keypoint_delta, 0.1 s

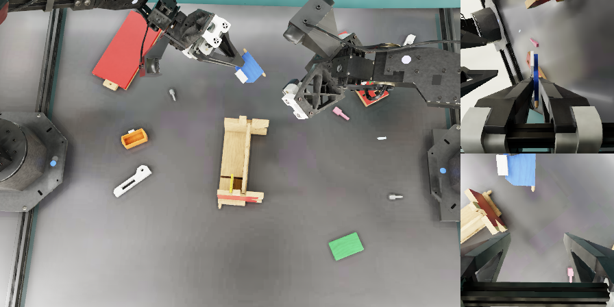R 113 661 304, -41 86 31, 65 4 76, 60. L 0 692 353, 78 50 -39, -40 86 32, 4. Camera 812, -1 97 25, 100 1 0

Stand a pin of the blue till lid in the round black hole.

R531500489502503495508502502 L521449467480504475469515468
